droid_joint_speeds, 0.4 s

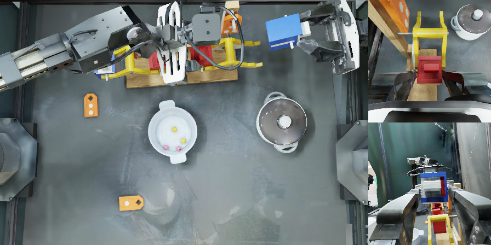R joints -78 15 49 110 113 -147, 238 -214 265, -8 87 49, 99 13 -8, 40. L joints 29 18 -4 163 -47 -147, 223 -24 163, 6 -54 -84, -100 -8 -1, 40. Camera -2 -9 857, 12 1 -99, 1 -100 -1

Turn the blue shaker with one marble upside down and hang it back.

[-0.01, 0.03, -0.03, -0.02, -0.02, 1.90, 1.00, 0.00, 0.00, 0.00, 0.00, 0.00, 0.00, 1.00]
